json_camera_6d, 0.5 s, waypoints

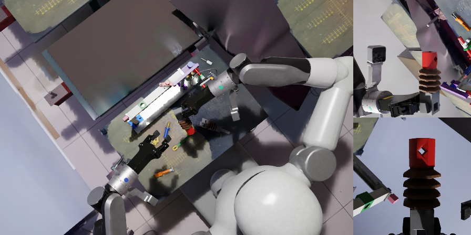R 14 -17 994, -75 52 42, 1 64 -77, 24. L -49 64 928, 62 -70 35, -64 -20 74, 52. Camera 1302, 0 -8 -100
{"right": {"position": [0.014, -0.017, 0.994], "rotation": [0.662, 0.573, 0.482, 0.010, 0.637, -0.771], "gripper": 0.024}, "left": {"position": [-0.049, 0.064, 0.928], "rotation": [0.445, 0.685, 0.577, -0.643, -0.204, 0.738], "gripper": 0.052}}

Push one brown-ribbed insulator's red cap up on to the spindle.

{"right": {"position": [0.014, -0.017, 0.994], "rotation": [0.664, 0.572, 0.482, 0.010, 0.638, -0.770], "gripper": 0.000}, "left": {"position": [0.013, 0.034, 1.012], "rotation": [0.439, 0.691, 0.574, -0.641, -0.207, 0.739], "gripper": 0.052}}
